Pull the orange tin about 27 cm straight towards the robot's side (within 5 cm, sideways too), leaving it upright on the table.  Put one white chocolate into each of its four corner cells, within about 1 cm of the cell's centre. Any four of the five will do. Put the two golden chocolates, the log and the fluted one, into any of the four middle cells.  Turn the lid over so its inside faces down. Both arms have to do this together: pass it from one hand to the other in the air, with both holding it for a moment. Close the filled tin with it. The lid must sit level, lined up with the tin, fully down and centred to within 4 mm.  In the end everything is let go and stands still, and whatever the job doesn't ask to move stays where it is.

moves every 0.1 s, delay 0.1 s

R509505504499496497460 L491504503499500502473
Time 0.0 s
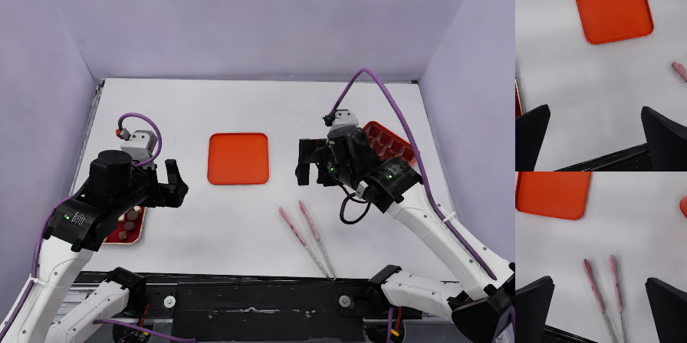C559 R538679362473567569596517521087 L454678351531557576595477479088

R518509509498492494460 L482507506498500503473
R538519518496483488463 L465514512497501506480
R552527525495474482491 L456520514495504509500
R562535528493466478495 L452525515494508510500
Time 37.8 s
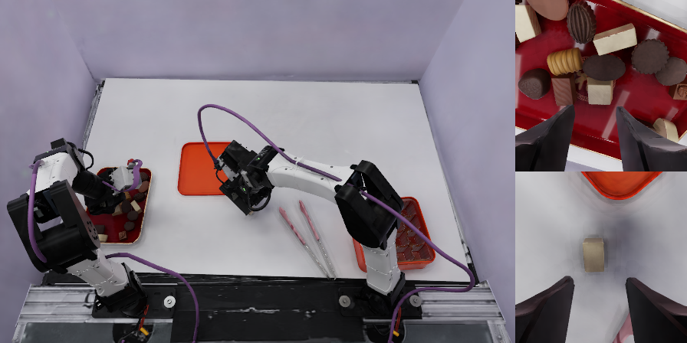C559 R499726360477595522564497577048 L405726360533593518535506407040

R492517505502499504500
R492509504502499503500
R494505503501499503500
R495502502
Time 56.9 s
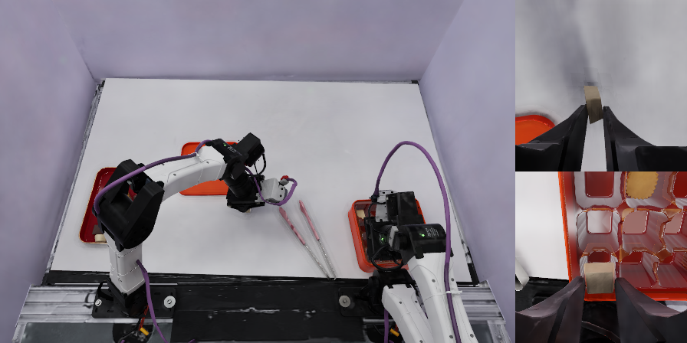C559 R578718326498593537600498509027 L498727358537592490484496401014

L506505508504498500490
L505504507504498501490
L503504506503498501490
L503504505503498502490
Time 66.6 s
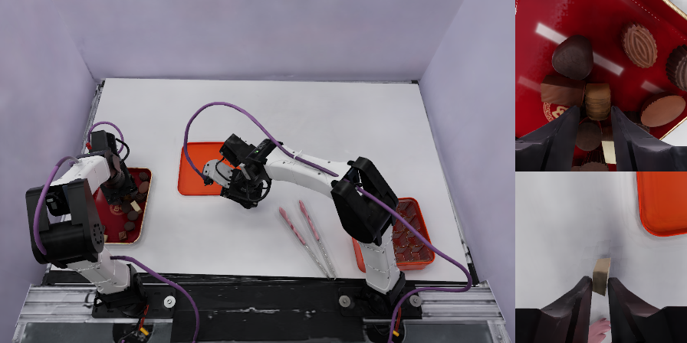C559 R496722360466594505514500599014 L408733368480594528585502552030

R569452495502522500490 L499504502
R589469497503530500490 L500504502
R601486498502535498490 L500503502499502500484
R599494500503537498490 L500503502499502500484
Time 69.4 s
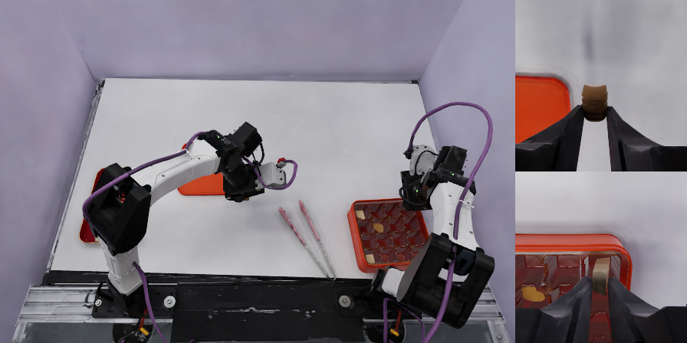C559 R604717359502589546599492510014 L495719363533594502503501400021

R503501498 L513526492498511495500
R503502498 L511529491498508496500
R503502498 L512524492498507495500
R503501498 L513518493498506495500
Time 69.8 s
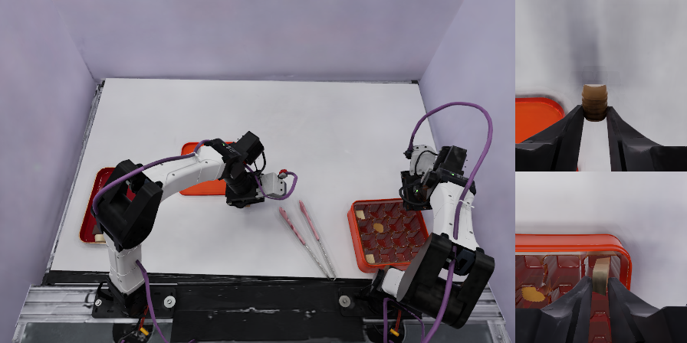C559 R605717359502589546599492510014 L496728362533594500496501400021

R503501498 L513509493498505495500
R503501498 L513503492498505495500
R503501498 L511500490497505495500
R503501498 L510500489497505496500
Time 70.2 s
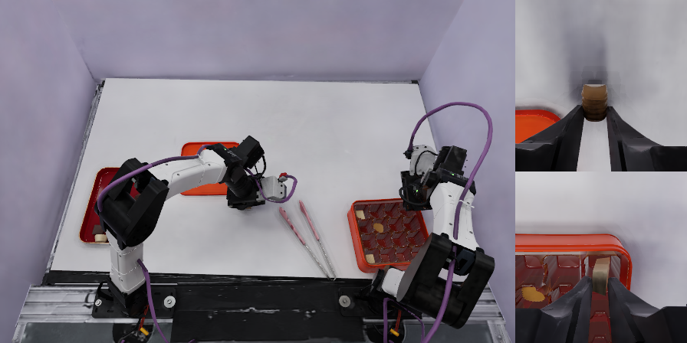C559 R605717359502589546599492510014 L496731363534594501496503400021

R503501499 L509499488496505496500
L509499488496505497500
L508499488496505497500
L508499488496505497500
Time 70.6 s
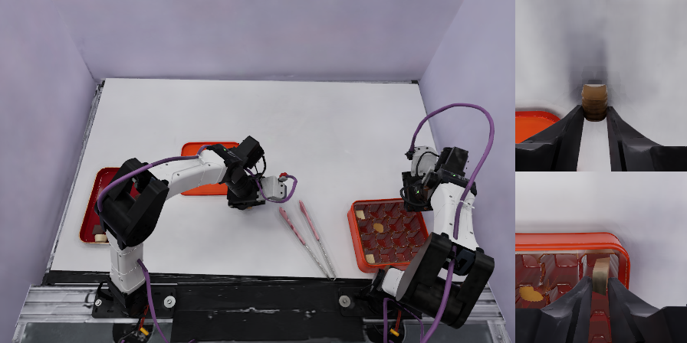C559 R605717358503589546599492509014 L497731363534594501496503400021

L508499488496505497500
L508499488496505497500
L508499488496505497500
L507499489496505497500
L505500491497504498500
L502500494
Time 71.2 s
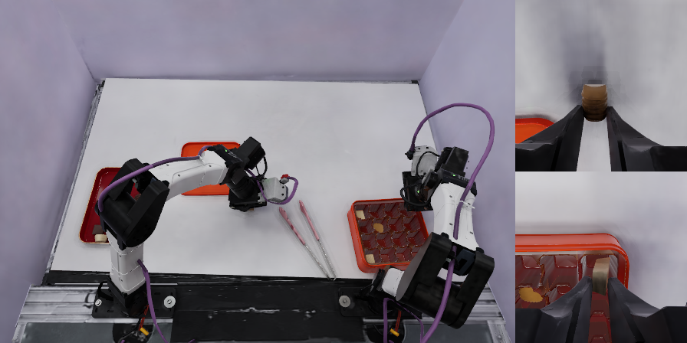C559 R605717358503588547599492509014 L499731362537593498493501400021

L500500496
L499500497
L499500497
L499500497
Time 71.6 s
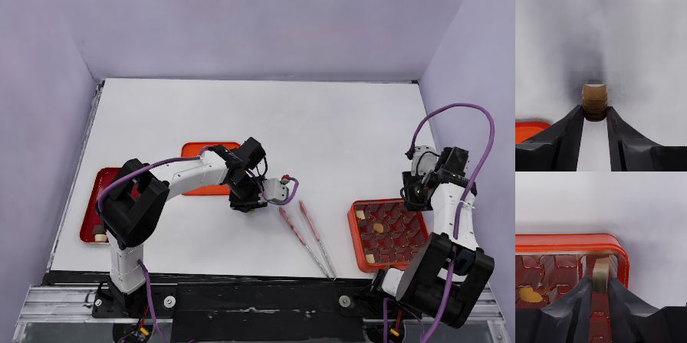C559 R605717358503588547599492509014 L499731361538593497492501400021

L499500497
L499500497
L498500498
L498500498
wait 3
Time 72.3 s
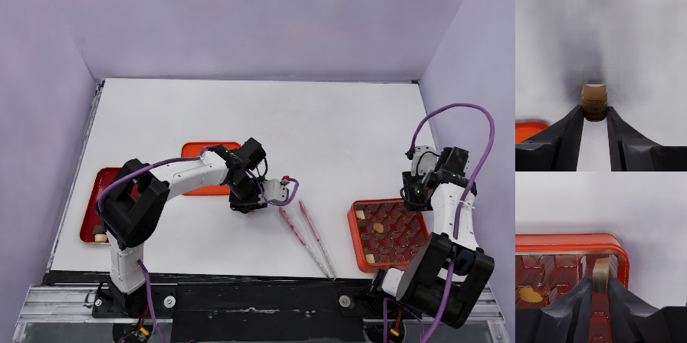C559 R605717358503588547599492509014 L499731360537593496491500400021

R499503498498500500490 L499503500
R499506497496500501490 L499506500499500501500
R499511497495500502490 L499508500
R499516497493500503490 L500509501
R499518497493500503490 L500507501
R500519498493500503490 L501505502
R500517499494500503490 L501503502500500500514
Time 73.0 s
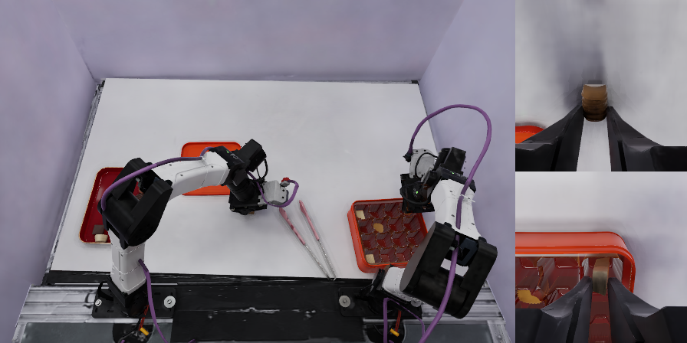C559 R605721358500591541599496510014 L499733360536593495491498400021

R501516500494500502490 L502502503500500500512
R501512500496500502490 L502502503500500500510
R501508501 L502501503
R501504501 L502488503
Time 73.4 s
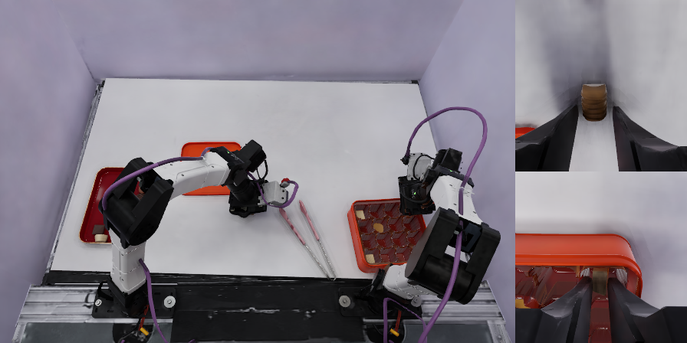C559 R605726357497593536600499510014 L498734360536593495491498400033

R500502501 L502476503
R500502500499500500514 L499457503501497499500
R499502499498500500507 L497440505502494498500
R499502498498500500506 L478438506503478497492
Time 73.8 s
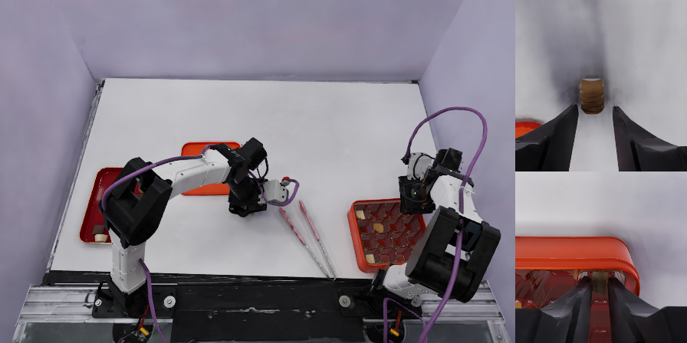C559 R605726358498593536600499510018 L498730359534594493491496400033

R499502498 L458441507504463497492
R499491498 L438458507503448498494
R499481498 L423478509502438500500
R498465498 L419493509501433501500
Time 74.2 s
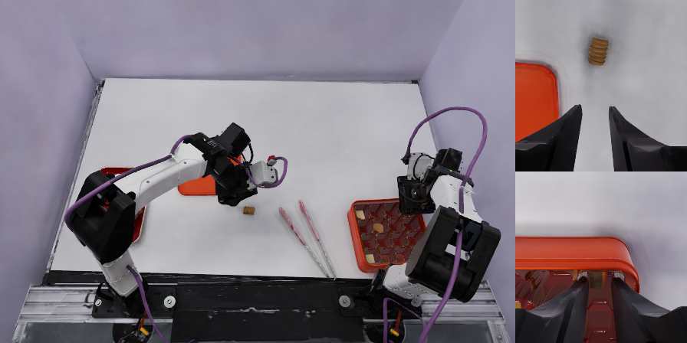C559 R605726358498593536600499510021 L488715359538592505519498402026

R498450501 L423498513502431501500
R485445501500495499530 L426495517505431500500
R471450498499490500530 L427493519507430499500
R442468494497481501523 L425493518507430500500
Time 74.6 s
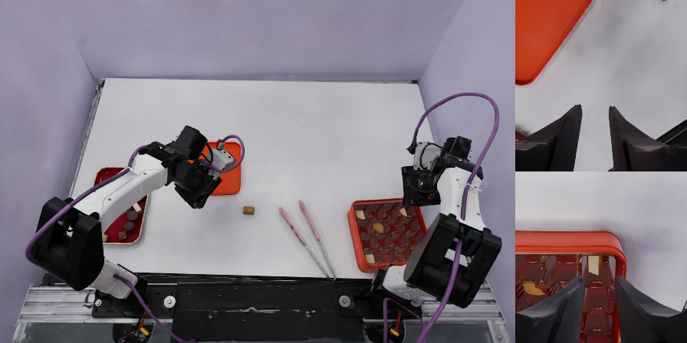C559 R605714360498592538599498511038 L464715359526594523572496431026

R422481493495474501500 L424494516507430500500
R411489493496471501500 L423494515507431501500
R410493494496471500500 L421496513506431501500
R414495495497473499500 L421496512506432502500
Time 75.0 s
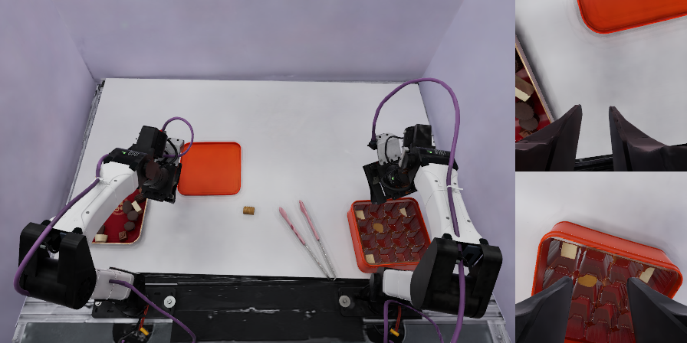C559 R581709360485593534591499542050 L442715361508593535599496488026

R416496496498474498500 L421497510506433502500
R416496501499474498500 L436506506505445503500
R416494506500474499500 L450515505504457504500
R414492510502474500500 L469524504503473504500
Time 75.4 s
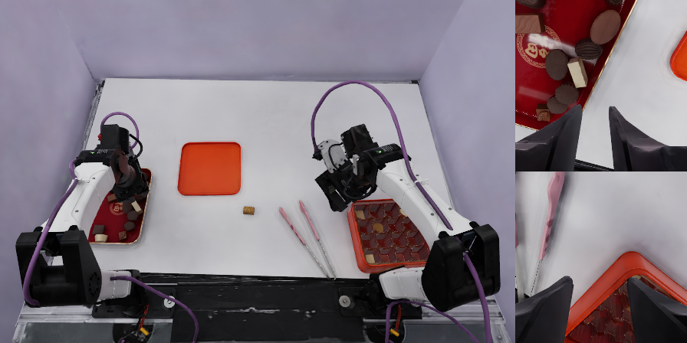C559 R554710356475594523570501571050 L422715361487593535589496545026

R412491512503473500500 L479528506503483504500
R410491511504472501500 L485523508505489505500
R409492510504471501500 L485517511506491505500
R411493508503470501500 L485508512507492505500
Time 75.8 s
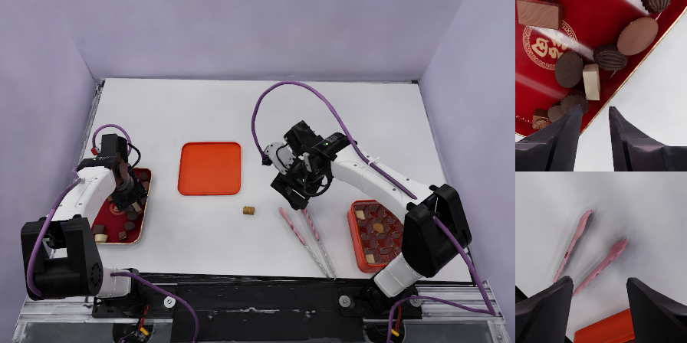C559 R527710357470594514545501589050 L419724359484594530583497555026

R412493506502469501500 L485502512506493505500
R431502502501474501500 L486499510505493505500
R450512497500479499500 L486498508504493505500
R476523493499487498500 L486498507504493505500
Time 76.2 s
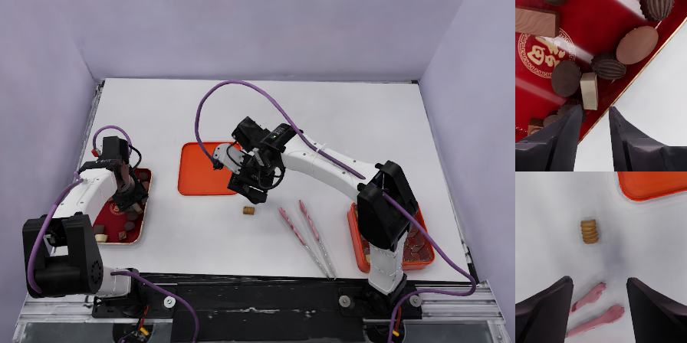C559 R501711361464593507518499598050 L419726361483593532583496556026

R486527496500492499500 L486498507504493505500
R490529498501496501500 L486498507504493505500
R493534497501497501500 L486498506504493505500
R494535497 L486498506504494505500
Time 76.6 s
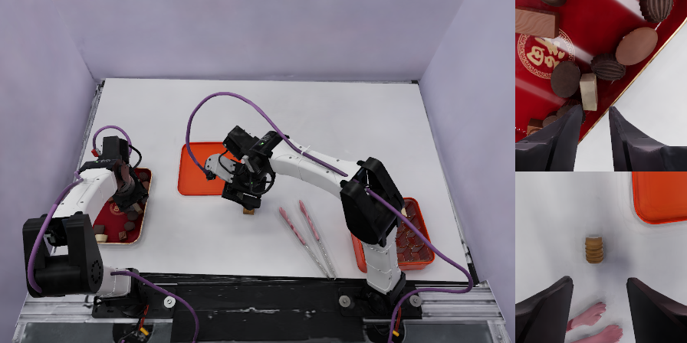C559 R498719360466594504511500599050 L419726361483593532583496556026

R492533498 L486498506504494505500
R491526499 L486498505503494505500
R492520498 L486498505503494505500
R493513497 L486498505503494505500
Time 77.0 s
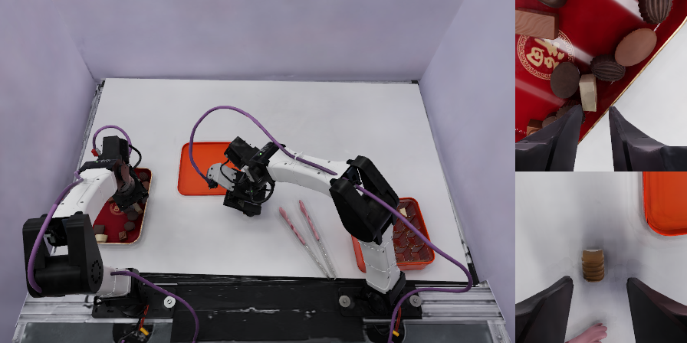C559 R498729360466594504511500599050 L419726361483593532583495556026

R494507497 L486498505503494505500
R494504496 L486498505503494505500
R495504495 L486498505503494505500
R496504494 L488498505503494505500
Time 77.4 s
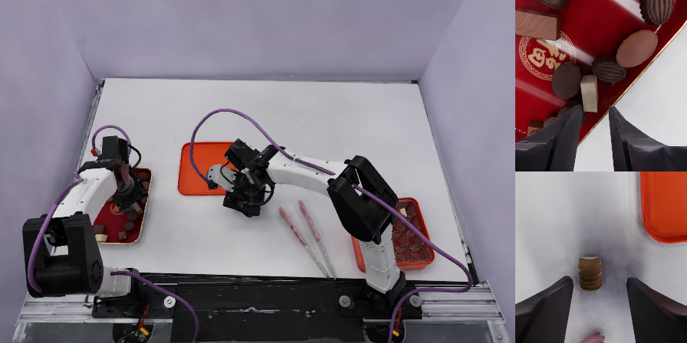C559 R497730360464593505511499599050 L418726361482593532582496557026

R497504494 L492499504502496504500
R497504494 L496499502502497502500
R497504494 L498500501
R497504494
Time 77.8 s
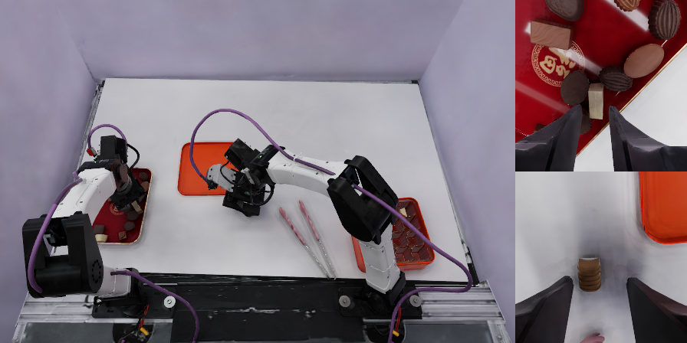C559 R497730361464593505511499599050 L416725362478592533580498560026

R497504494
R497504494
R497503494
R498502496
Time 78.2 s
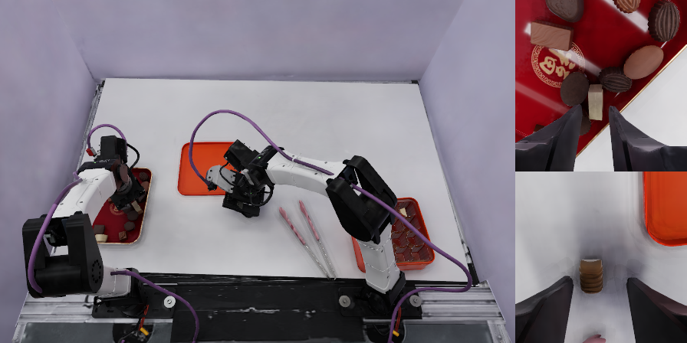C559 R497731360465593504510499600050 L416725362478591534580497560026

R499500498
hold
hold
R500499500500500500463 L502501499499501500500
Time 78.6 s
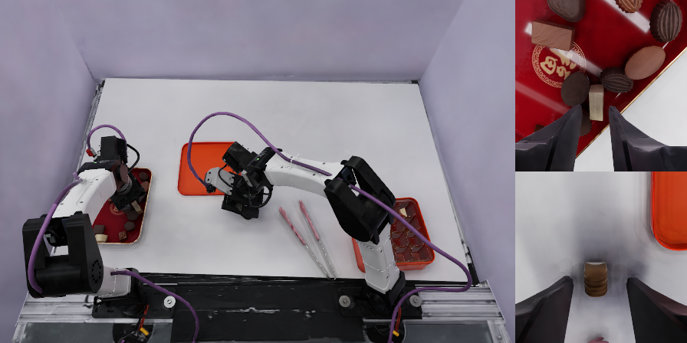C559 R496732359465594504509500600050 L416726362477591533579498561026

R500499500500500500463 L504502498498501500500
R500499500500500500473 L504508498496501500500
R500499500500500500493 L504514498494501499500
R500487500500500500493 L502516498493501499500
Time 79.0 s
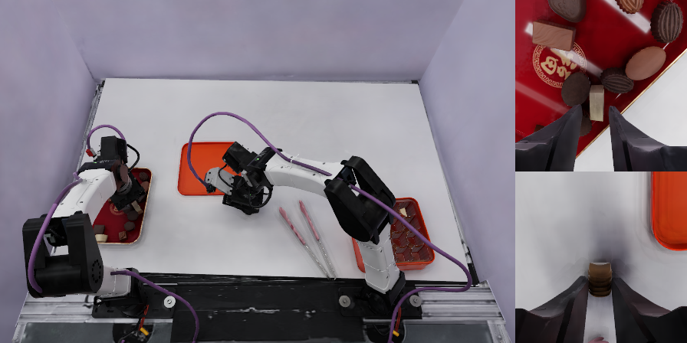C559 R496732359465594503509500600021 L416726362477592533579498561026

R500475500500500500493 L503516499494501499500
R502455500 L502509501497501499500
R502437501501502501490 L503504502
R521432496501509501490 L503502501499501500483
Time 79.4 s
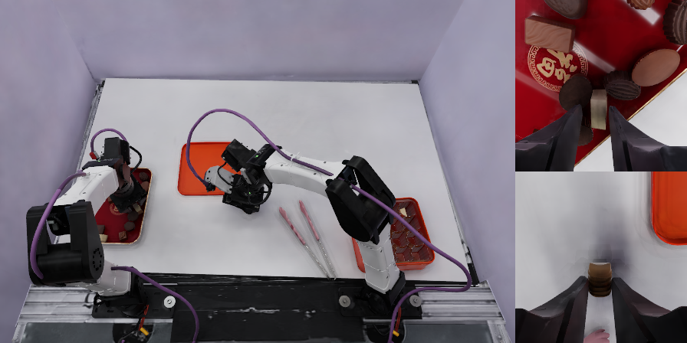C559 R497728359467594502509501600021 L416730361477593528579501561026

R542433490501516501490 L503502501499501500483
R570450483501526501490 L502502500499501500488
R590470480500535499490 L503502500
R602489480499541497490 L503491500
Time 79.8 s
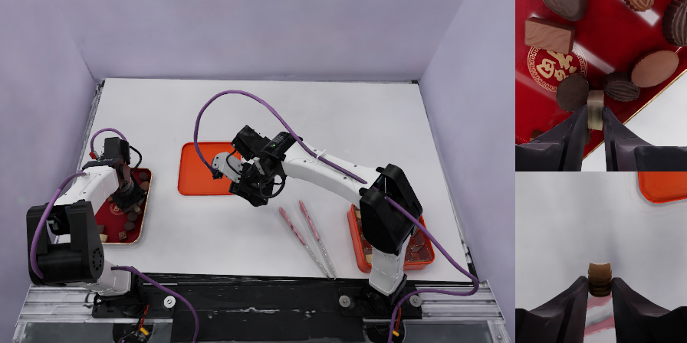C559 R506711355464593507519500598021 L416730362477593528579501562014

R599494483500543498490 L503480500
R595495484501543499490 L506462500499504500504
R595495484502543499490 L510444501500506500500
R595496482502543499490 L531443502501521500490
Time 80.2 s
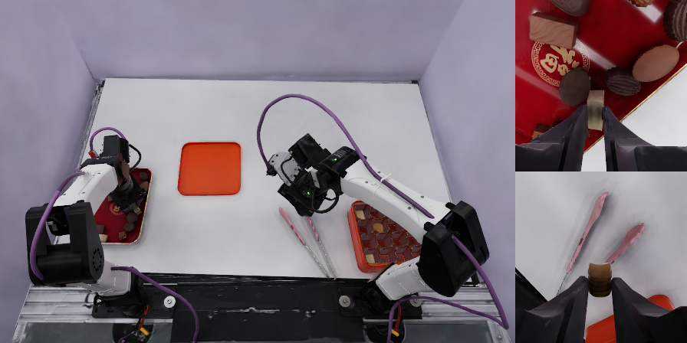C559 R536709349470593519555501584021 L416726361477594527579501562014

R596499479500542498490 L553453497500535500490
R596501476499541497490 L574474491497549500504
R596502474497539497490 L583487488495557500500
R593503471496536497490 L586491492497560499500
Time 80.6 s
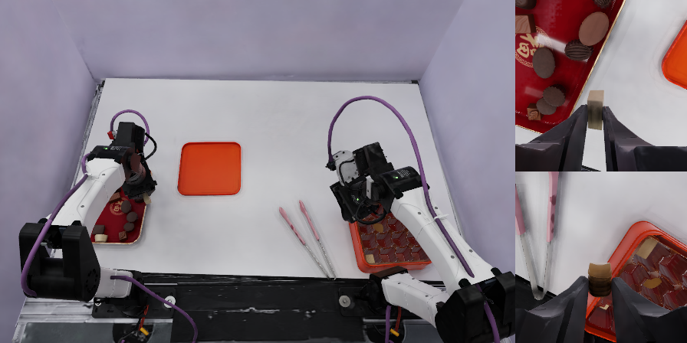C559 R564707346481592534586499551021 L430715363485592535594501535014

R590504469496533498490 L588491495499562498500
R570510472496524499490 L589491498499562498500
R552515477497516500490 L591493500500563498500
R525523485497505501490 L593492502501564497500
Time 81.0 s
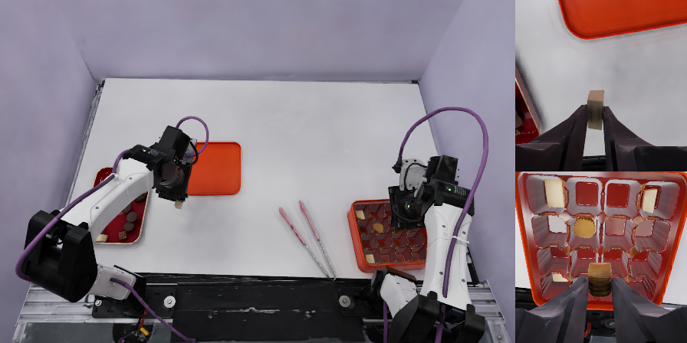C559 R593708340498593537599498511021 L455714361505594534598503478014

R509528492 L594491502502564496500
R502526499 L593491501502564495500
R502521502 L593492500501564495500
R503512505503499499490 L578500498501555495500
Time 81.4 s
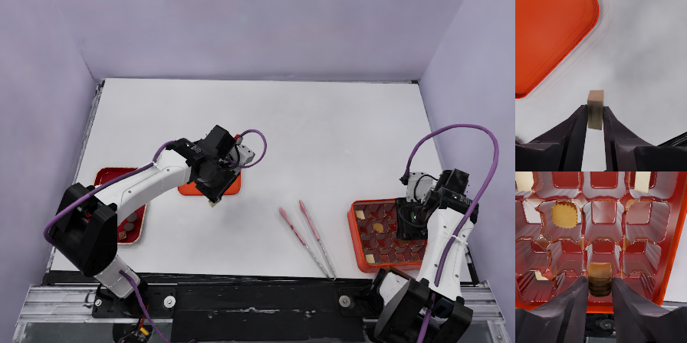C559 R596716336496594533600501509021 L481715362523594525569502428014

R504505505503500498490 L563508496500546496500
R503502504503500498490 L538519492499531497500
R503501502 L526524495499521496500
R502501501 L520523497500513495500
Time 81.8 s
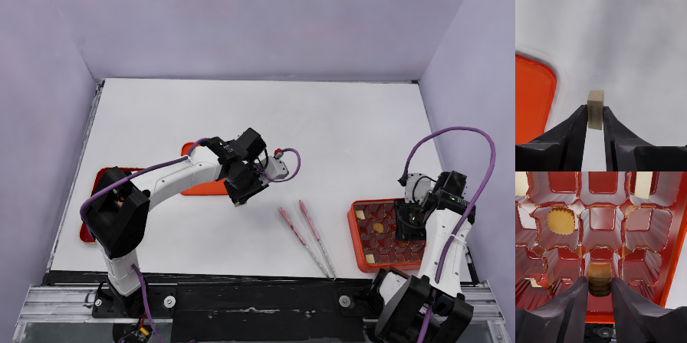C559 R597718337497594534599500510021 L496719362530594514538502407014

R502501500 L515526496499510495500
L513525494498508496500
R502501500 L513521494498507496500
R502501500 L513513494498506496500
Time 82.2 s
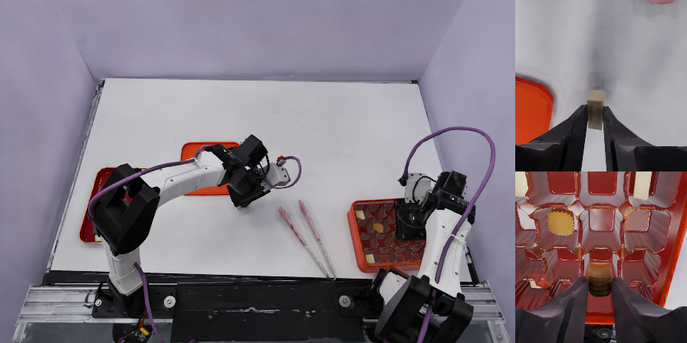C559 R597718337497594535599500510021 L497726363532594514534502406014

R502501500 L512507494498506496500
R501501499 L512504493498506496500
R501501500 L510503491497506497500
L509504490497506498500
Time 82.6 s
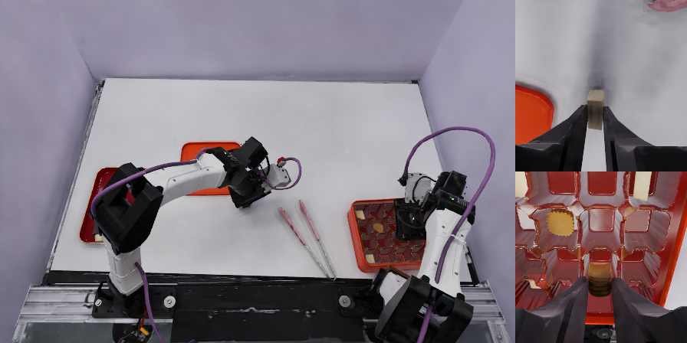C559 R597718337497594535599499510021 L498728364533593515534503406014

L509503490497506498500
L509503490497506498500
L509503490497506498490
L509503490497506498504
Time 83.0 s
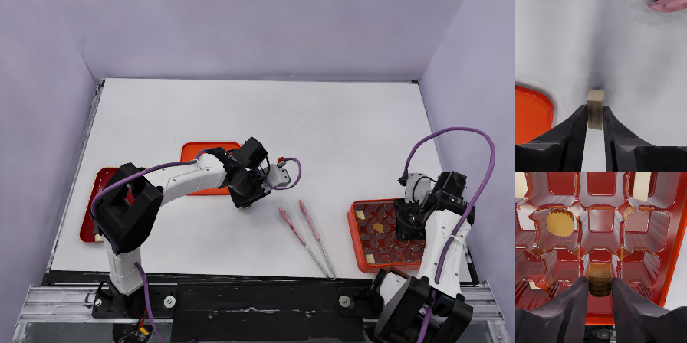C559 R597718337497594535599499510021 L498728364533593515534503406014

L509503490497506498500
L508503491497506498500
L505503493497504499500
L502502497498502499500
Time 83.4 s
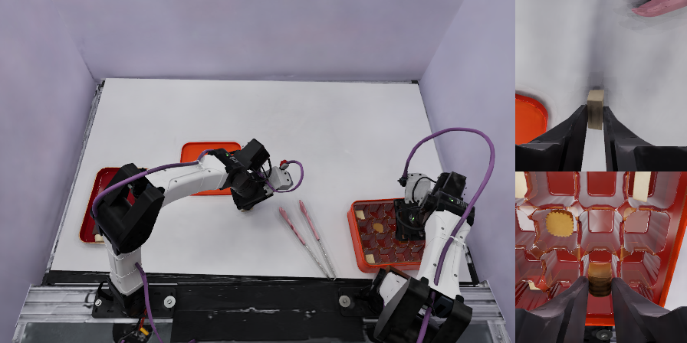C559 R597718337497593536599499510021 L500729362535593512530502405014

L501501499
hold
hold
hold
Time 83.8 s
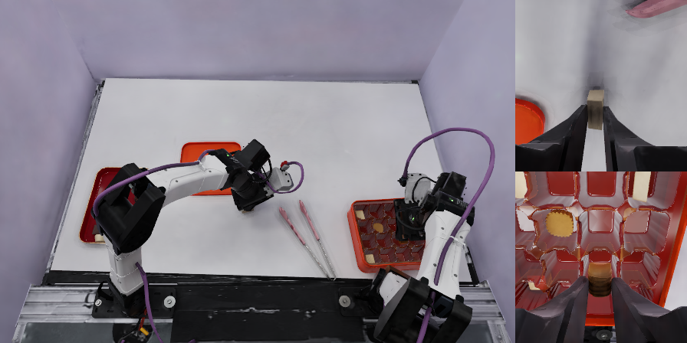C559 R597718337497593536599499510021 L501729361536593511529500404014

R500506499500502501490 L500504500
R499512498499504502490 L500507500498500501500
R499517498499503502490 L500509500
R500517500500503501490 L500509500
R501513502 L500504501
